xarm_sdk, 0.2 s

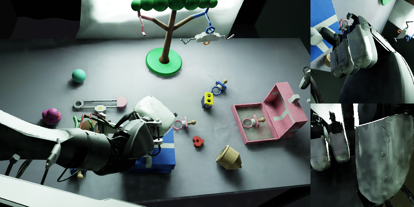R 381 -309 161, -7 85 -53, -100 -8 0, 30, tips 14 99 78, 15 43 82, 21 74 13, 40 72 5, 56 71 -7. L 283 135 85, -16 -21 -96, 84 -55 -2, 19, tips 27 -91 76, 28 -46 79, 20 -73 15, 36 -72 4, 53 -71 -8. Camera -5 209 702, 54 -14 -83, -9 -99 11
right.set_servo_cartesian([381.1, -308.9, 160.9, 179.9, 58.1, -85.5])
right.set_gripper_position(264)
right.move_thumb(14.5, 99.1, 78.0)
right.move_index(14.5, 43.2, 82.5)
right.move_middle(21.3, 74.4, 13.0)
right.move_ring(39.5, 72.0, 4.8)
right.move_little(56.0, 71.1, -7.5)
left.set_servo_cartesian([283.4, 134.9, 84.8, -179.0, 15.5, 56.9])
left.set_gripper_position(167)
left.move_thumb(26.6, -91.0, 76.4)
left.move_index(27.5, -45.9, 78.9)
left.move_middle(19.9, -73.1, 15.2)
left.move_ring(36.0, -72.4, 3.9)
left.move_little(52.6, -71.0, -7.5)

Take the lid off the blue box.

right.set_servo_cartesian([381.0, -308.9, 160.8, 179.8, 58.0, -85.7])
right.set_gripper_position(321)
right.move_index(14.5, 43.3, 82.4)
left.set_servo_cartesian([286.3, 153.3, 115.8, -180.1, 14.8, 62.0])
left.set_gripper_position(0)
left.move_thumb(26.6, -91.1, 76.5)
